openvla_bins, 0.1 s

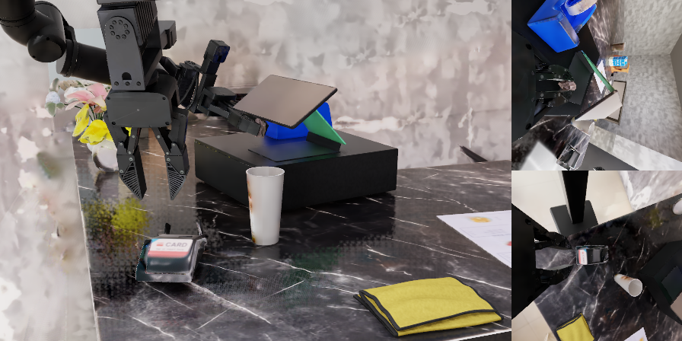R -135 25 871, 5 84 54, 99 2 -11, 39. L 6 -94 1394, 71 49 -51, -62 9 -78, 22. Camera 416, -1 -97 -26

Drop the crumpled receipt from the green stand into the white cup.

128 128 128 128 128 128 99 121 129 129 129 128 130 0
